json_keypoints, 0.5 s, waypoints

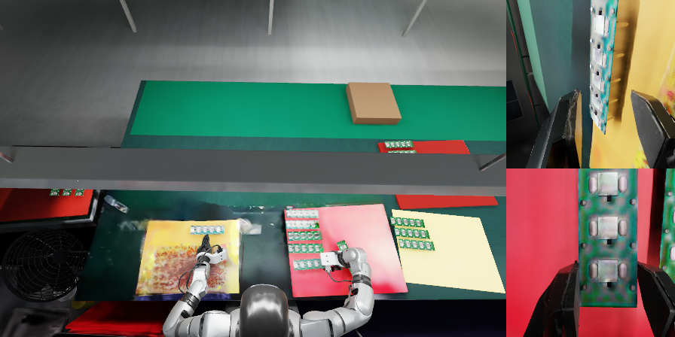R 223 -262 53, -4 46 -88, 100 9 0, 41. L 303 244 56, 87 3 -50, -50 -5 -87, 37. Camera 57 43 1172, 48 1 -88, 3 -100 1
{"right": {"points": [228.5, -317.8, 159.6, 192.9, -264.9, 53.6, 253.3, -259.4, 53.4]}, "left": {"points": [199.4, 239.9, 116.1, 289.0, 242.4, 31.4, 317.4, 245.0, 80.7]}}

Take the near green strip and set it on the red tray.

{"right": {"points": [225.5, -320.3, 158.9, 195.5, -266.7, 52.9, 245.1, -262.7, 52.5]}, "left": {"points": [198.3, 241.0, 115.6, 288.0, 244.8, 31.3, 315.9, 246.4, 79.3]}}
